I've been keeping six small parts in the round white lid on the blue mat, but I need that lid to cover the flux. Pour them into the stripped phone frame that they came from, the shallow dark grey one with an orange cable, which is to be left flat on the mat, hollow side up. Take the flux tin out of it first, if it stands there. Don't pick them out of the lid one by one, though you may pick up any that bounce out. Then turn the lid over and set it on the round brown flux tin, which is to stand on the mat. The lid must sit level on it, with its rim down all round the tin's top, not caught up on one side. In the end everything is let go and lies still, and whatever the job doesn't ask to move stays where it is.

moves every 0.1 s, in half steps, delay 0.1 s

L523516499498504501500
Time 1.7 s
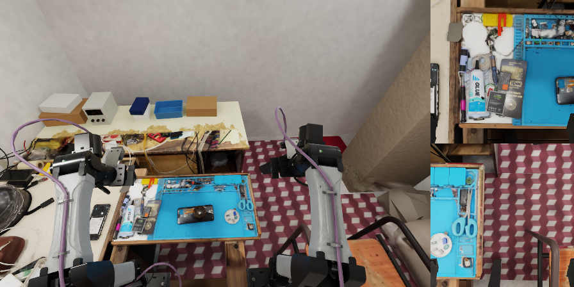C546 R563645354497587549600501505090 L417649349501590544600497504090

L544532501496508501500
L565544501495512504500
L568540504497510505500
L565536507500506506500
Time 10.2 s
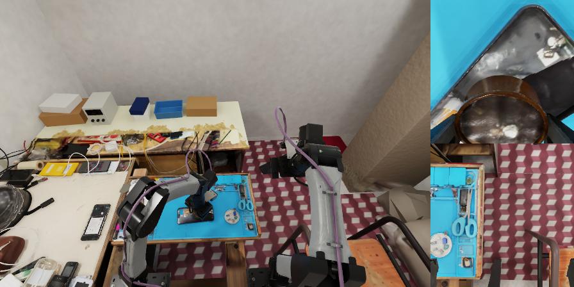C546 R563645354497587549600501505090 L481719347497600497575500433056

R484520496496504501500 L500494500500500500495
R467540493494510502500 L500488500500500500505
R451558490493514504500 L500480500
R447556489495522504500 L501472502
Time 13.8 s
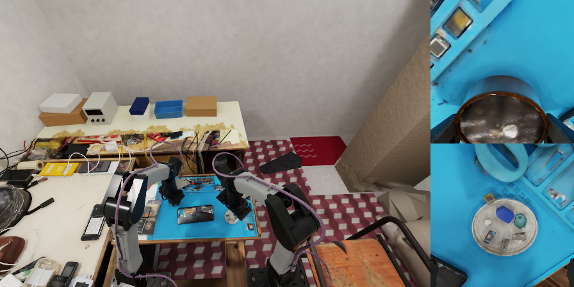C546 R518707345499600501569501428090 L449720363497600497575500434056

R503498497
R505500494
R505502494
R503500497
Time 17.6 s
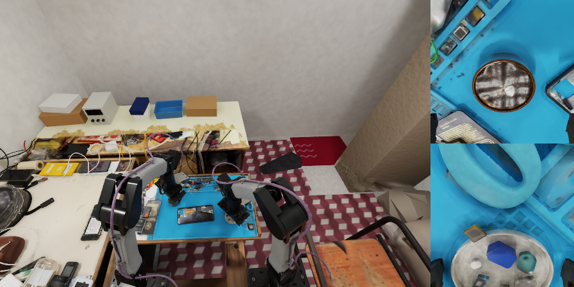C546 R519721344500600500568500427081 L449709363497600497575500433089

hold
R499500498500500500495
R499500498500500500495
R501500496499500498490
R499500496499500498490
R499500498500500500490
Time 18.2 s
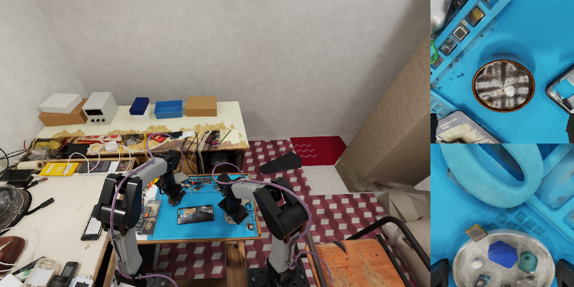C546 R518721344500600500568500427071 L449709363497600497575500433089

R502500499500500500490
R502500499500500500490
R502500499500500500490
R502500499500500500495
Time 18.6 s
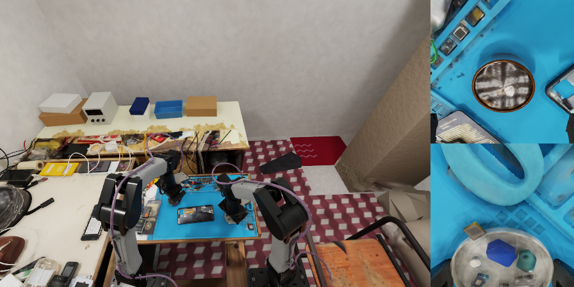C546 R518721344500600501568500427067 L449709363497600497575500433089

R502500499500500500495
R499486498498494501495 L498496488504502493500
R498472499499490502505 L496490478510504486500
R491460498496480514500 L494480460517508474500
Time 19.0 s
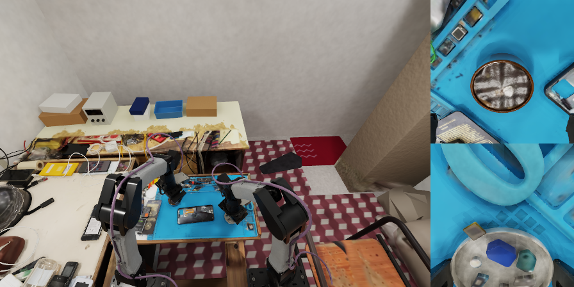C546 R518721344500600500568500427067 L449709362499600498574500433089

R485446498493470525500 L494468458523512466500
R475438506495464537500 L497466463528514460500
R466432512497460545500 L503470468529518458500
R457436511499458546500 L509478468529518458500
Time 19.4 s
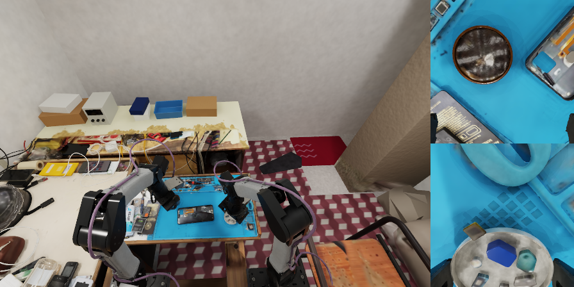C546 R517717342491599494576504435067 L447704354514599507572495430089

R450438507500456548500 L512478469530520455500
R444438507503456551500 L517478474530520455500
R440436510506458553500 L518476478532522455500
R436438511508460554500 L521478479532522455500
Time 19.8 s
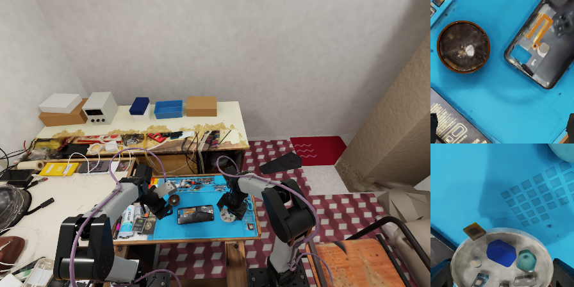C546 R512712342472595488585518450067 L446701347534592518566490425089

R432438510511460555500 L523478478532522455500
R428442509511462555500 L525478480534522454500
R424446512513462557500 L526478484534524454500
R419450514516464558500 L527478486535524452500
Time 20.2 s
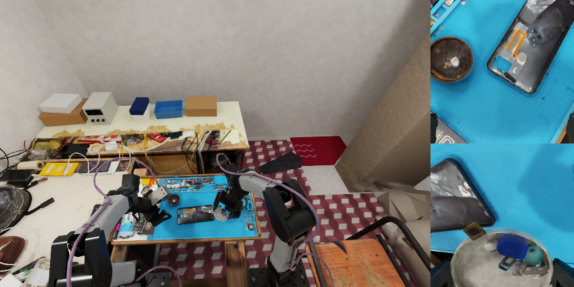C546 R504707341454587482586538465067 L447699343553580526558487420089

R415454515516464560500 L528478487535522452500
R411456517518466559500 L529480487535522452500
R407456516520468561500 L531482486535522452500
R400454516525470563500 L533486490535522452500
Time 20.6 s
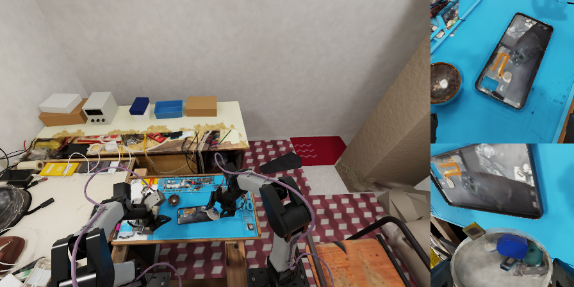C546 R495704341439575477579558478067 L449697341571563532549488414089

R400454516526470565500 L531486491535520452500
R407460516525474563500 L529486493534518454500
R417466510521478556500 L526484496533516457500
R430468509520480551500 L522486497528514462500
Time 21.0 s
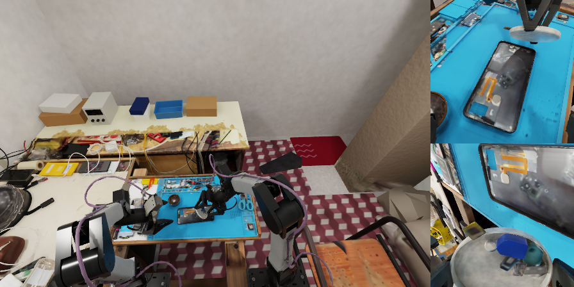C546 R483702342425561474564577493067 L453697340585543532539490409089

R449466511516486539500 L516486497521508473500
R455468511515488535500 L511486497518506476500
R461472508514490531500 L511488497516504478500
R462476505511490528500 L511494497512504478500
